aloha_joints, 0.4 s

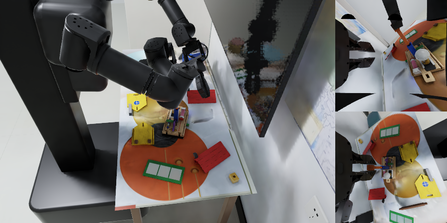R joints -70 -22 106 -120 41 35 91, 317 23 209, 25 -9 -97, 30 95 -1, 22. L joints -87 42 -124 -91 -72 -7 16, 465 19 198, 20 -83 -53, 66 51 -55, 21. Camera 194 -895 1032, 7 70 -71, 100 -9 0
[-1.518, 0.737, -2.157, -1.585, -1.261, -0.121, 0.287, 0.20, -1.225, -0.383, 1.845, -2.097, 0.709, 0.604, 1.583, 0.20]

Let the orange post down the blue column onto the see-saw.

[-1.518, 0.737, -2.157, -1.585, -1.261, -0.121, 0.287, 0.21, -1.244, -0.386, 1.870, -2.100, 0.674, 0.609, 1.540, 0.00]
